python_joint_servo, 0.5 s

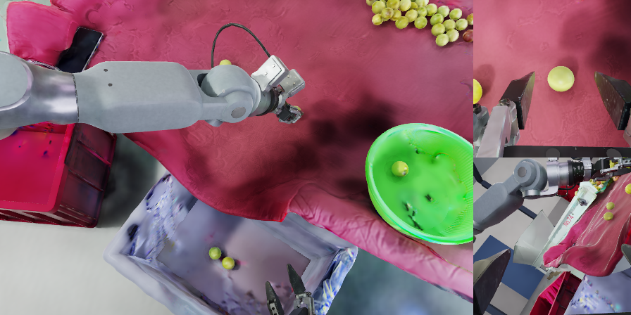R joints -112 70 35 118 65 -10 -49, 288 -107 449, 72 67 17, 49 -32 -81, 101. L joints -31 -67 87 -77 -113 26 -17, 675 -17 377, 51 -35 -79, -57 -82 0, 56. Camera 238 -53 1166, 31 14 -94, 37 -93 -1
right.servo_j([-1.962, 1.216, 0.617, 2.057, 1.138, -0.174, -0.856])
right.gripper.move(0.101)
left.servo_j([-0.540, -1.176, 1.516, -1.340, -1.978, 0.455, -0.295])
left.gripper.move(0.056)

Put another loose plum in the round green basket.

left.servo_j([-0.505, -1.218, 1.559, -1.277, -1.966, 0.408, -0.262])
